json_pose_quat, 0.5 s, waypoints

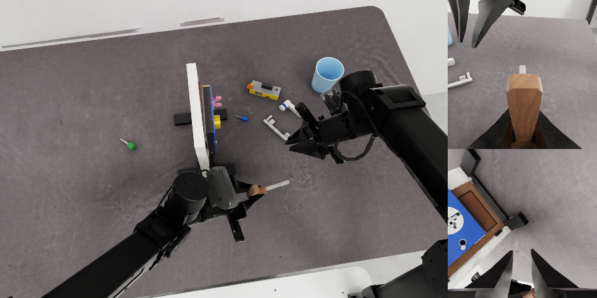R 365 -187 136, 9 66 -74, -61 -55 -57, 16. L 272 -89 119, 18 -90 -40, -98 -19 -1, 17. Camera 149 -6 747, 35 -4 -94, -14 -99 -1
{"right": {"position": [0.365, -0.187, 0.136], "rotation": [0.351, -0.879, 0.315, 0.074], "gripper": 0.016}, "left": {"position": [0.272, -0.089, 0.119], "rotation": [0.345, 0.642, -0.535, 0.427], "gripper": 0.017}}

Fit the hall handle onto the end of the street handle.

{"right": {"position": [0.441, -0.243, 0.078], "rotation": [0.320, -0.910, -0.012, -0.263], "gripper": 0.026}, "left": {"position": [0.298, -0.055, 0.232], "rotation": [0.290, 0.354, -0.654, 0.602], "gripper": 0.000}}
